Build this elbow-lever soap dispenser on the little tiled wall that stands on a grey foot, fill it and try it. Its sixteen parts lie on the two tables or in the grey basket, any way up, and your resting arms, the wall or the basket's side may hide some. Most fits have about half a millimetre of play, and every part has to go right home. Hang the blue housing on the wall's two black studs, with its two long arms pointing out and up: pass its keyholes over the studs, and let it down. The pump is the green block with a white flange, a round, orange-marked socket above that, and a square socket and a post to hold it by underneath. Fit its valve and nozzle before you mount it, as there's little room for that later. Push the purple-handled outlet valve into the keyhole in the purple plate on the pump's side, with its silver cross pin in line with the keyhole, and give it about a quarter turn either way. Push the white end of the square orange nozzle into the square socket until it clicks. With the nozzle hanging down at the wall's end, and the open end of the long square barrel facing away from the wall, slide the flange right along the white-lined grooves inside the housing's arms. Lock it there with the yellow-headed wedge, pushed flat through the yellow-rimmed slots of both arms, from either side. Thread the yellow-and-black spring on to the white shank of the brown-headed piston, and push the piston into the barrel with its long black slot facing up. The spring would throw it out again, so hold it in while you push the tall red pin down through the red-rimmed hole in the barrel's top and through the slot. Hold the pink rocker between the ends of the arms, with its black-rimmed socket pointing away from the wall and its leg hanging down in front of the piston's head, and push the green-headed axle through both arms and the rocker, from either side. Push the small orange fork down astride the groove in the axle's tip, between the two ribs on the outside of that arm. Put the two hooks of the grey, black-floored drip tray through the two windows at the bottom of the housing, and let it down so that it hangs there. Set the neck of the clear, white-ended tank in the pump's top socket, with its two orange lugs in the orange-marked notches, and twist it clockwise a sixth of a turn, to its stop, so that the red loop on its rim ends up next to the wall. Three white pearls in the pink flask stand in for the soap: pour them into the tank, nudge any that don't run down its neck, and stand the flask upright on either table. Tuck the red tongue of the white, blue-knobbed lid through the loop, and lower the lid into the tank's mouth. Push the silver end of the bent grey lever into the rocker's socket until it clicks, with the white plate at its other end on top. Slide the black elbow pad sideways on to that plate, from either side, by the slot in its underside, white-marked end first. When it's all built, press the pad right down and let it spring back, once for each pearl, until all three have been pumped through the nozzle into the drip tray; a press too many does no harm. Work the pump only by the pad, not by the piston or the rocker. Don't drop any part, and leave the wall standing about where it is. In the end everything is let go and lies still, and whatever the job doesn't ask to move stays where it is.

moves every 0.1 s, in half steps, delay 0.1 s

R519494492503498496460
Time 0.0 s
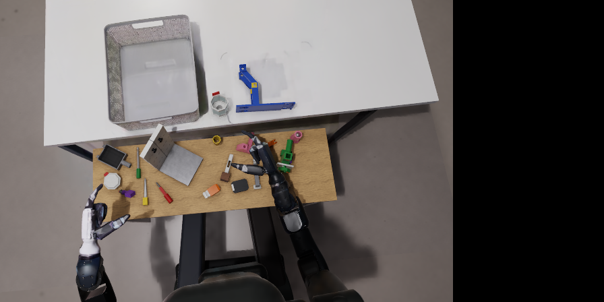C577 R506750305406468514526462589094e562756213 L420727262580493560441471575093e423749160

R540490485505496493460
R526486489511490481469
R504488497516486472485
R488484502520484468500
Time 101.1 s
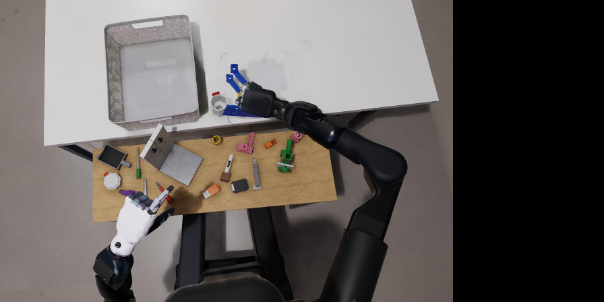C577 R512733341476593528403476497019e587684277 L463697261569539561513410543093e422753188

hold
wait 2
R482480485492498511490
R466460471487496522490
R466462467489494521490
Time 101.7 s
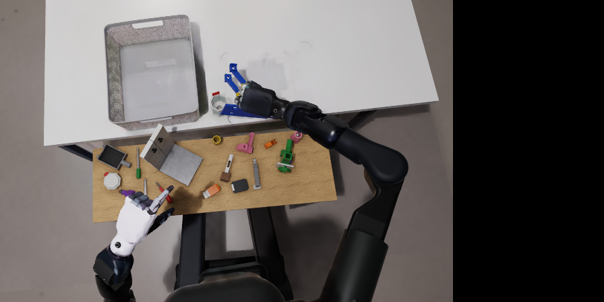C577 R508728339468592524405468498019e587684277 L463697261569539561513410543093e422753188

R467468463487492520490
R463464457483492522490
R471470464485494518490
R471478458483492518490
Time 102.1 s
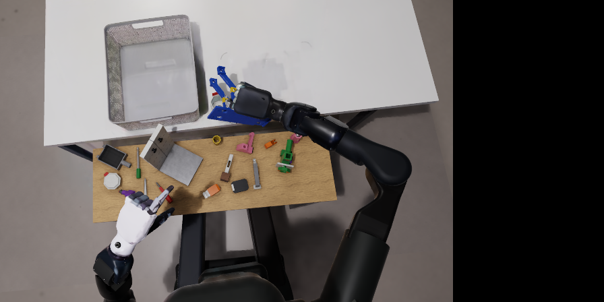C577 R501720332454588514411454498019e588683276 L463697261569539561513410543093e422753188

R466478451479492521490
R475488460484492516490
R474492456484492516490e500502500
R465490447477492523490e498508500
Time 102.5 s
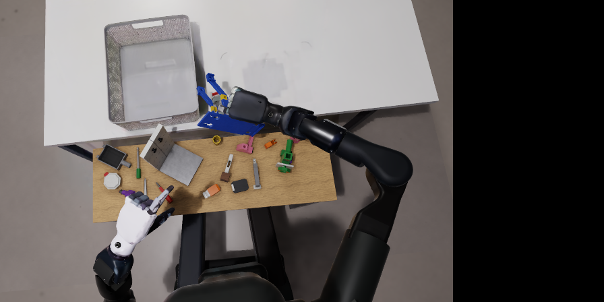C577 R496716324442582502418442502019e589684276 L463697261569539561513410543093e422753188

R473490462486492516490
R475492462484492516490
R469492449473492521490
R462496436470490524490
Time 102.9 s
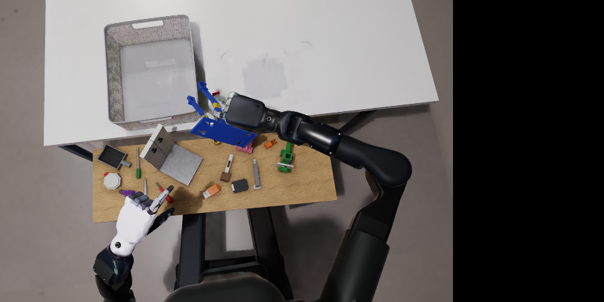C577 R490711317432572489427432507019e588686276 L463697261569539561513410543093e422753188

R464502435469488524490
R468506437467490524490
R470506441469490524490
R472508442467490522490
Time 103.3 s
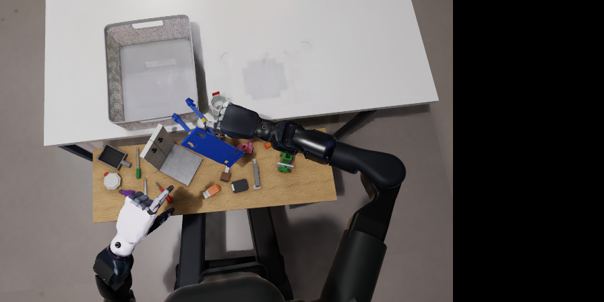C577 R484710306422556471439423519019e588692275 L463697261569539561513410543093e422753188

R473508444467492522490
R475506444467492524490
R477508446465492523490
R480510451465492521490
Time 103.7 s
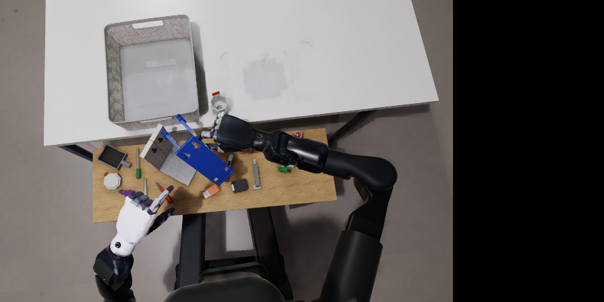C577 R480709297416535458450421535019e586699273 L463697261569539561513410543093e422753188

R480508451465492523490
R482504453465494523490
R484506453465494523490
R488504458465496523490
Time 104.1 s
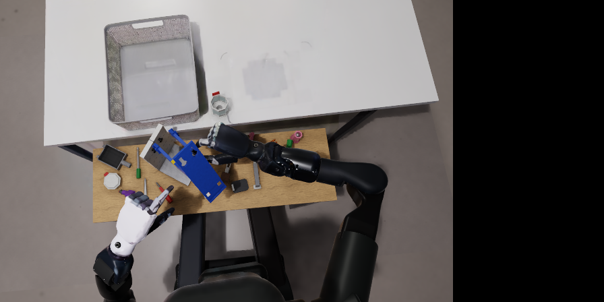C577 R477709290414512450460424551019e584707271 L463697261569539561513410543093e422753188

R489502460465496523490
R491500460465496523490
R493498463465496523490
R495498465467496524490
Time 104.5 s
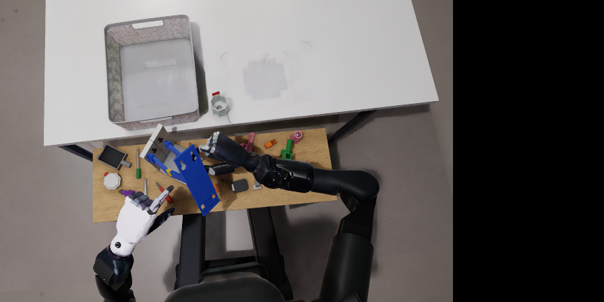C577 R475708284415487450470433568019e583716267 L463697261569539561513410543093e422753188

R496496467466496526490e487562460
R498496469464496525490e486566456
R499504466463496523490
R500506468463498523490
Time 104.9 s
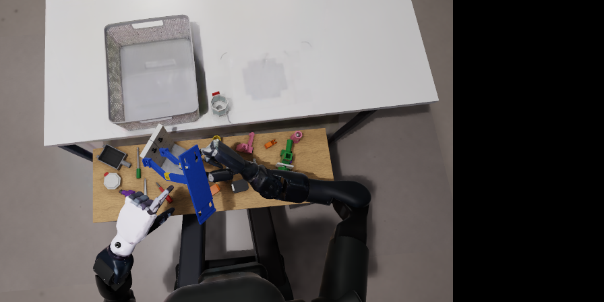C577 R475706280419463454479446581019e581725261 L463697261569539561513410543093e422753188

R505496475464500525490
R507496477464500525490
R509496479464498525490e483558443
R511496481464500525490e483560435
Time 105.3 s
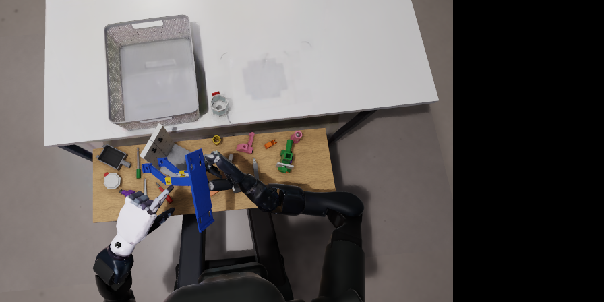C577 R477704278426442466487463592019e579733254 L463697261569539561513410543093e422753188

R509506477462500525490
R511508479462500525490
R516502486464504525490
R520498489466504526490e478548426
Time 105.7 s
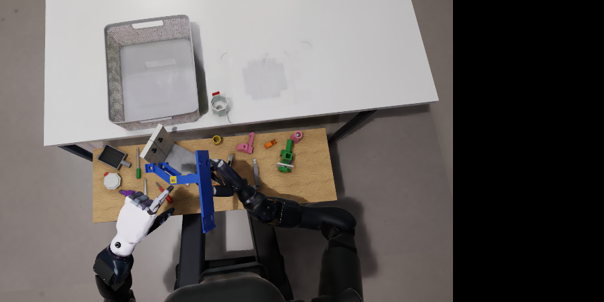C577 R479705276435427481492482598019e576741245 L463697261569539561513410543093e422753188

R520500489466502526490e474550420
R516510484464502525490
R517512482464502525490
R524508489464506527490
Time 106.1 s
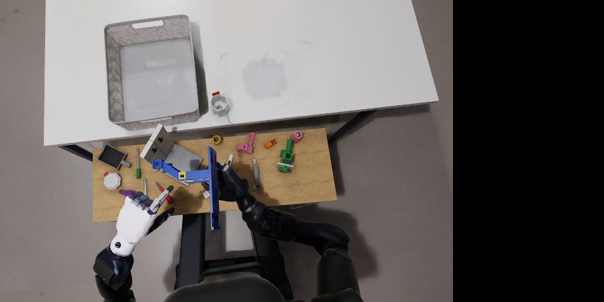C577 R483704275447415500495502600019e573748233 L463697261569539561513410543093e422753188

R529504494466508528490e469534415
R527508494466506526490e467532413
R520512489469504522490
R514512488476502517490
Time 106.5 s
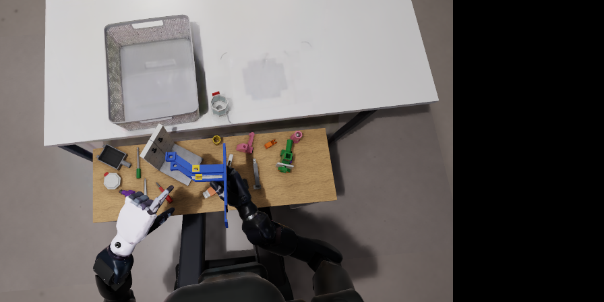C577 R488706275463410523497526597019e568753220 L463697261569539561513410543093e422753188

R515508494482504514490
R517506496486504514490e474512442
R516506498486506514490e470512439
R509510491482504514490
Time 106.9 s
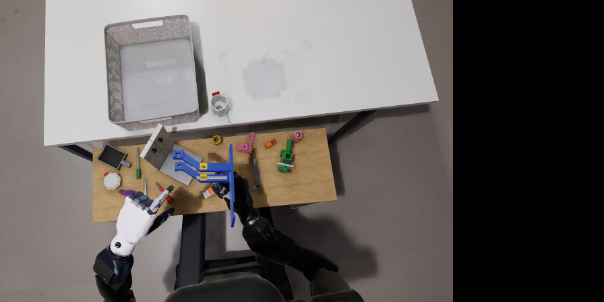C577 R492706276471410532498534594019e565755213 L463697261569539561513410543093e422753188

R507508491484502512490
R507502495491502507490
R504500497e489502480
Re490502485
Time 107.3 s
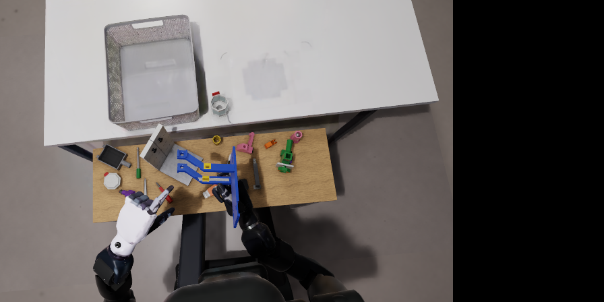C577 R493707275474411538498540591019e563756208 L463697261569539561513410543093e422753188

R499500496
R499500496
R499500496
hold
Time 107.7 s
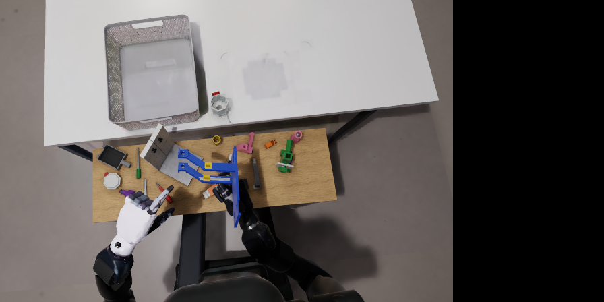C577 R493707275475411539497541591019e562756206 L463697261569539561513410543093e422753188

hold
hold
hold
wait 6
L478496501498500498460
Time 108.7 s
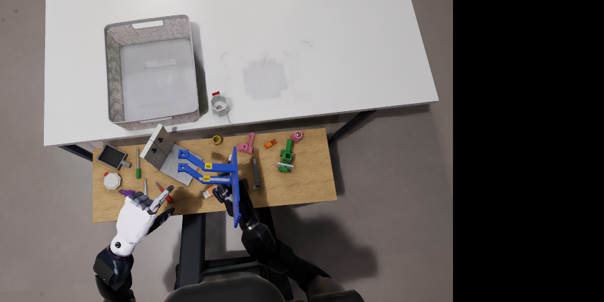C577 R493707275475411539497541591019e562756206 L463697261569539561513410543093e421752188

L455494502498500498460
L483508522500496500460
L523524535502496502474
L550522533502504498490
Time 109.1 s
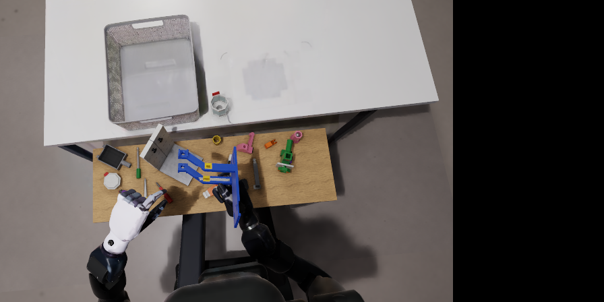C577 R493707275475411539497541591019e562756206 L460700265568540562512411544027e420752188

L534508519
L526504514e511502510
L526506514e507502507
L529510512
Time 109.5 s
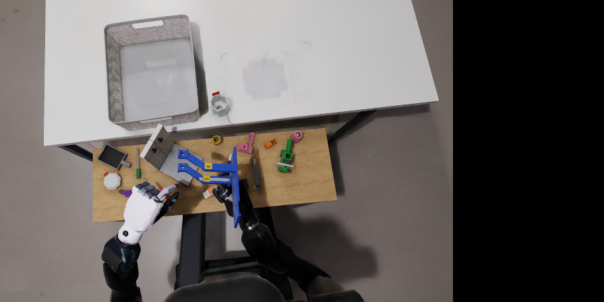C577 R493707275475411539497541591019e562756206 L467702268569539561513411543027e426754190

L525506511
L515500506
L511498506e489496505
L511502510e483496506
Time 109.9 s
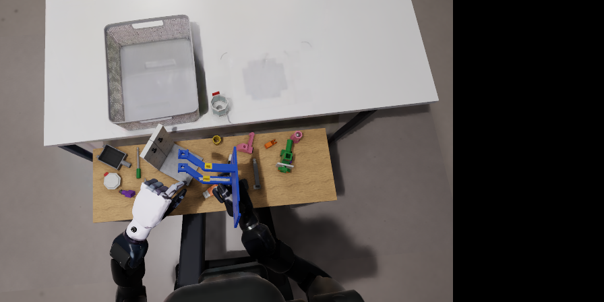C577 R493707275475411539497541591019e562756206 L470703270570538561511410543027e428755191

L511506512
L509504511502500502500
L509502511
L507500507
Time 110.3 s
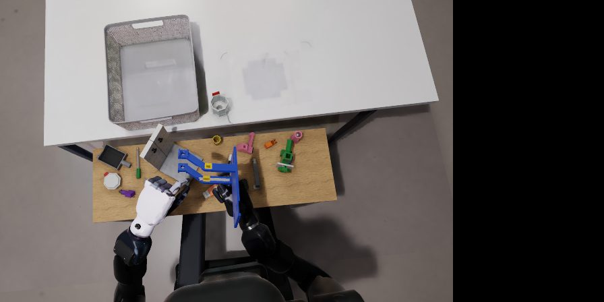C577 R493707275475411539497541591019e562756206 L472705272569539561512411544027e427754192

L506498503e488496502
L502496500e486496502
hold
hold
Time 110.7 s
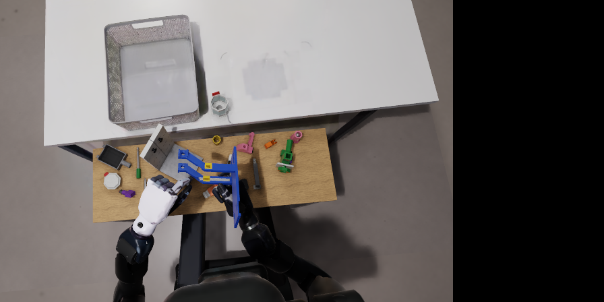C577 R493707275475411539497541591019e562756206 L473705272570539561512411543027e427754193

hold
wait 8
L509504509
L514508516
L518508515
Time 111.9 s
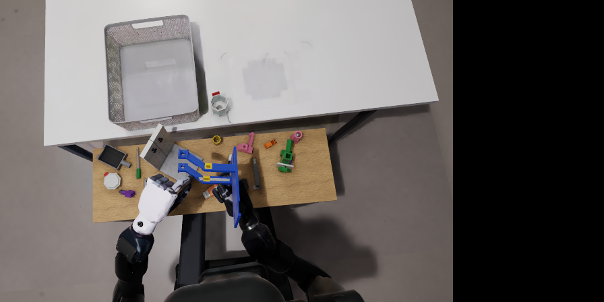C577 R493707275475411539497541591019e562756206 L473706274569539561512411543027e427754194

L517504510502502498500
L513502506e493498507
L513502506e489496509
L511506508
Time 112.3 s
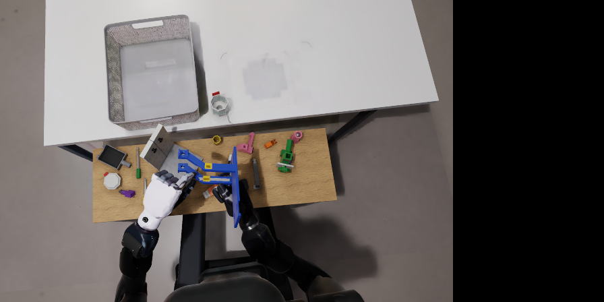C577 R493707275475411539497541591019e562756206 L475706276569537562512410542027e428754195

L511506510
L511504510
L507502505
L506500501
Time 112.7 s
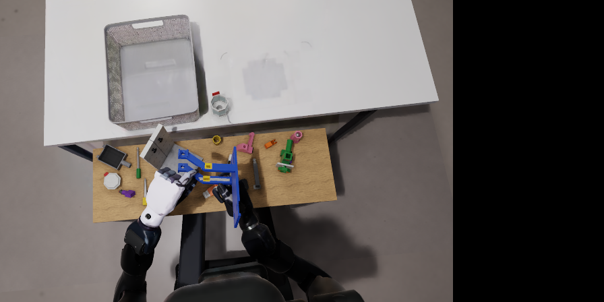C577 R493707275475411539497541591019e562756206 L476707278569538562512410542027e428754196

L504500499
L504498499
L504498499
L504498499
L504500499
hold
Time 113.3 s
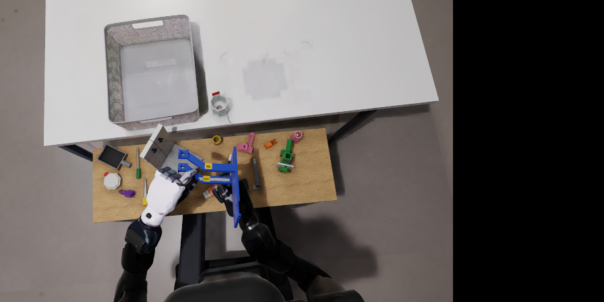C577 R493707275475411539497541591019e562756206 L477707278569538562512410542027e428754197

hold
hold
hold
L500500500502500500476
L500500500502500500476
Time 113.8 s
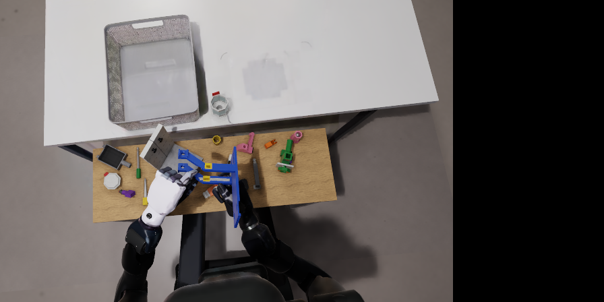C577 R493707275475411539497541591019e562756206 L477707278569538561512410541007e428754197

hold
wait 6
R500498500500500500521
R500498500500500500521
R500500500500500500511
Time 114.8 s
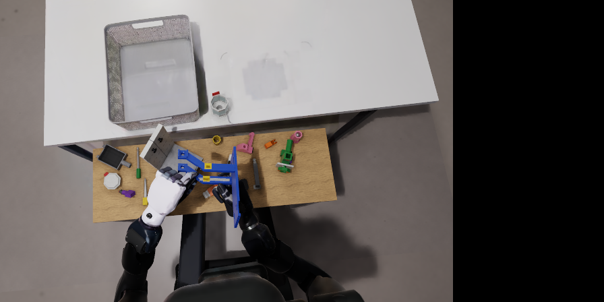C577 R493707275476411539497541591023e562756206 L477707278569537562512410541007e428754197

R500502500500500500505
hold
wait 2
R499514496
R499526490
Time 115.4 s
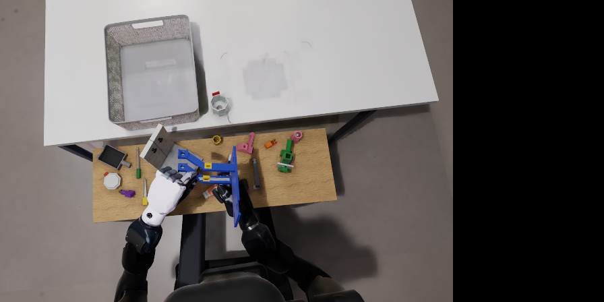C577 R493707274477410538496540592029e562756205 L477707278569538562512410541007e428754197

R499524492
R501524492e491500462
R501522492e488500458
R497528490
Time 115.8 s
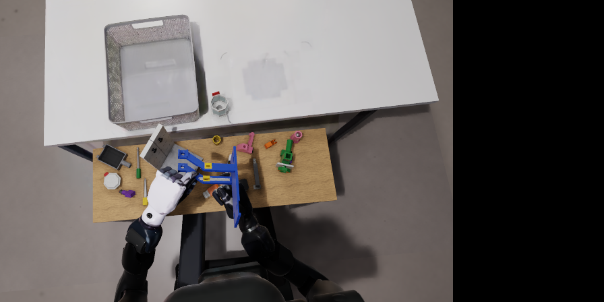C577 R494710273477410537497539592029e562756201 L477707278569538562512410541007e428754197

R497524492
R499520492
R499518494e486498468
R499518494e483498463
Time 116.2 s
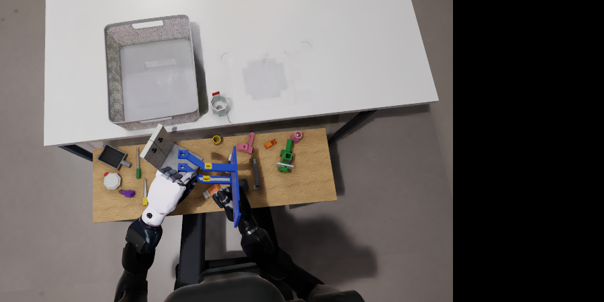C577 R493713271476410537496539592029e561756196 L477707278569538562512410541007e428754197

R497518494
R495512493
R498506498
hold
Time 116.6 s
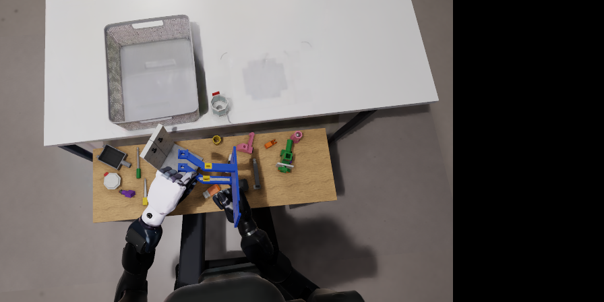C577 R493715271477411539497540591029e560756193 L477707278569538562512410541007e428754197

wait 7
R519516494502500498500
R540534491504500497500
R557536508512506485500
R563526525519510476500e537494493
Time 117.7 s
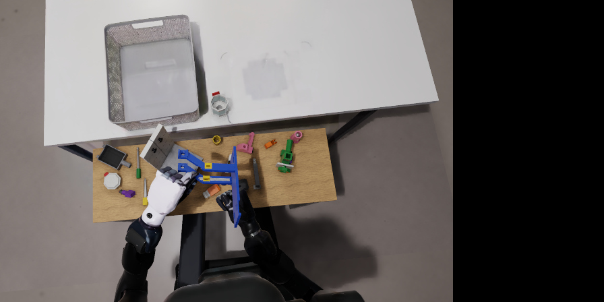C577 R499719270475410535499536593029e564755191 L477707278569538562512410541007e428754197

R562512531526510473500e530494502
R551510525524508475500
R553510527524508473500
R560504532526508471500
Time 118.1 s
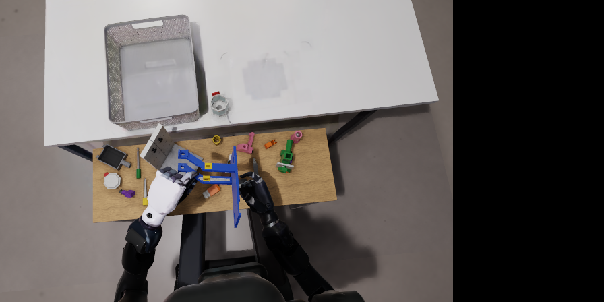C577 R509721275463410523510521597029e570754192 L477707278569538562512410541007e428754197

R560502530524506469500e541492522
R562502531524506469500e534492517
R557506526520506470500
R559506526518506468500
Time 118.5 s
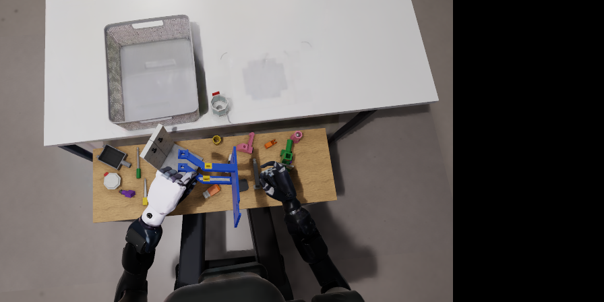C577 R522721281447416511518501598029e579752196 L477707278569538562512410541007e428754197

R573500528519508466500
R571500526517506464500e546482516
R548500517511502475500e515494506
R541504514507502481500
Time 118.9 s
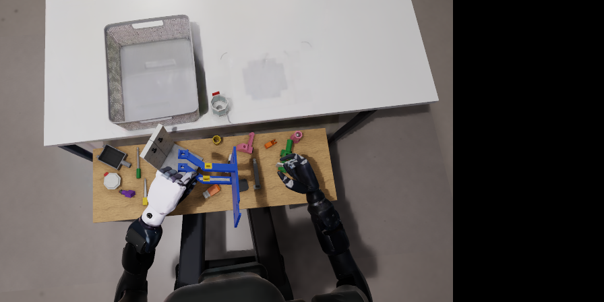C577 R537721287429430504522483596030e589748199 L477707278569538562512410541007e428754197

R550506515507504475500
R556498518509506477500
R557498514507506477500e527486506
R565498513507506475500e524486503
